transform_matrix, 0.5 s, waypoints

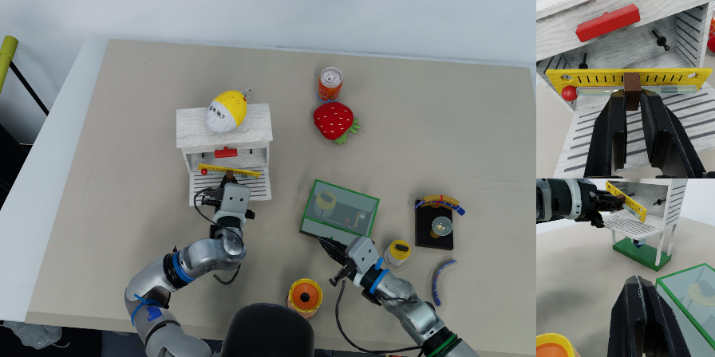R 266 -82 169, 60 78 -18, 79 -61 0, 0. L 382 118 178, 96 13 -23, 6 -96 -29, 12. Camera -34 12 1058, 44 3 -90, 7 -100 1
right matrix: 0.111 0.792 0.601 0.266 0.142 -0.611 0.779 -0.082 0.984 -0.001 -0.180 0.169; gripper: 0.000
left matrix: 0.256 0.060 0.965 0.382 -0.262 -0.956 0.129 0.118 0.930 -0.286 -0.229 0.178; gripper: 0.012

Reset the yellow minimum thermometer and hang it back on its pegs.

right matrix: 0.112 0.792 0.600 0.266 0.142 -0.610 0.779 -0.082 0.984 -0.002 -0.181 0.169
left matrix: 0.219 0.163 0.962 0.414 0.039 -0.987 0.159 0.125 0.975 0.002 -0.222 0.163; gripper: 0.005
